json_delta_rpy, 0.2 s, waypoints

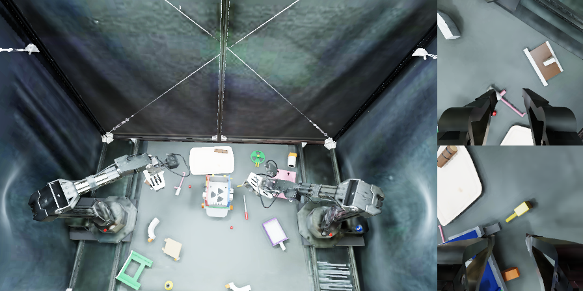R 158 -139 67, 26 45 -85, -38 -76 -52, 40. L 142 274 164, 0 1 -100, 87 50 0, 30. Camera -212 12 1254, 44 -1 -90, 2 -100 2

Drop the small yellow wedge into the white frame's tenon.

{"right": {"position": {"x": 8.2, "y": 0.8, "z": -4.2}, "rotation": {"roll": -4.7, "pitch": 6.5, "yaw": -10.5}, "grip": 0.62}, "left": {"position": {"x": 3.9, "y": -5.2, "z": 5.7}, "rotation": {"roll": -0.5, "pitch": -0.2, "yaw": 0.4}, "grip": 0.48}}
